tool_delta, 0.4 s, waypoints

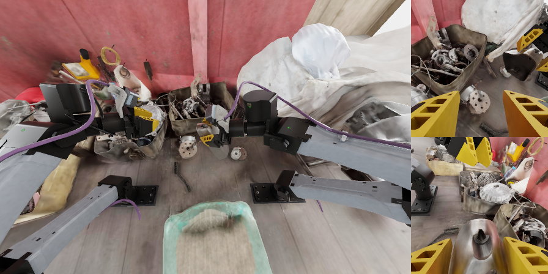R -5 341 251, -91 36 21, 13 -24 96, 55. L -183 312 279, 75 42 52, 62 -17 -76, 48. Camera 618, -1 84 54, 100 1 0

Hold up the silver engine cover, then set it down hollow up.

R576530457499550481459 L519542526475525519499
